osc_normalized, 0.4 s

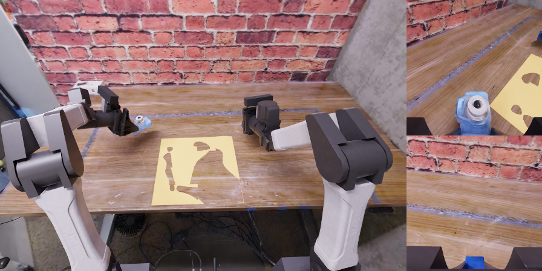R 532 -156 70, 92 18 -35, 19 -98 0, 21. L 507 288 102, 59 -67 -45, -75 -66 2, 41. Camera -81 28 641, 70 -1 -71, -3 -100 -2

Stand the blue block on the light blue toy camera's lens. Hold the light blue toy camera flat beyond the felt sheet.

[0.145, 0.300, 0.089, 0.007, -0.007, 0.462, 1.00, 0.286, -0.567, -0.073, 0.005, -0.001, -0.182, 1.00]
